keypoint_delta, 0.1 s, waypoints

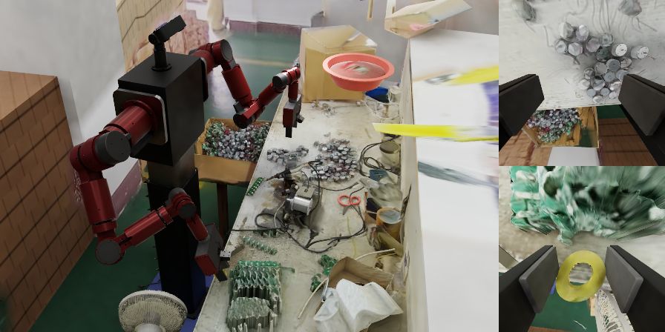R -87 1231 1182, 38 93 -3, -9 0 -100, 45. L 189 1149 1969, 1 100 3, -33 3 -94, 78. Camera 1276, 0 56 83, 100 0 0

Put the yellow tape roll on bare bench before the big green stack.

R500506499500501496501501505
